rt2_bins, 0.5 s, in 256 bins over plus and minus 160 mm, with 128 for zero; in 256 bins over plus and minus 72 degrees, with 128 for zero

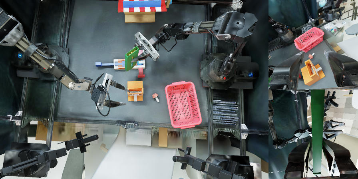R -17 10 212, -67 74 -5, -74 -67 1, 17. L -201 25 240, -18 -93 -31, -92 27 -28, 49. Camera -311 -21 1048, 18 1 -98, 6 -100 0

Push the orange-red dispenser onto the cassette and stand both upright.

0 128 128 128 128 128 128 247 161 147 49 134 154 161 56
